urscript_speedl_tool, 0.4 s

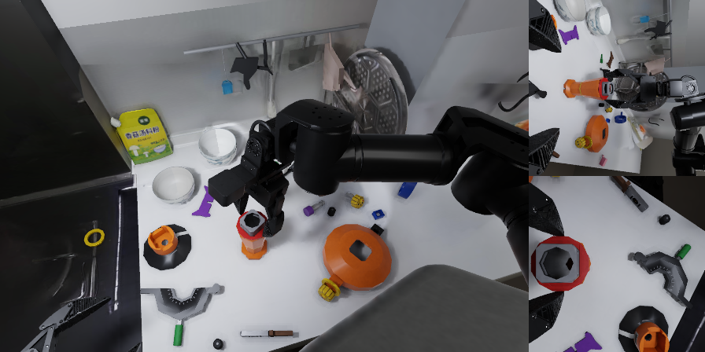R -26 619 288, -18 97 -18, -70 0 71, 71. L -228 542 81, 69 27 68, 70 1 -71, 92. Camera 766, 0 83 56, 100 0 0

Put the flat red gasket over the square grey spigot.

speedl(in_tool([0.000, 0.001, 0.000, 0.00, 0.00, 0.01]), a=5) # right
rq_move(1) # right
speedl(in_tool([0.000, 0.000, 0.000, 0.00, 0.00, 0.00]), a=5) # left
rq_move(0) # left
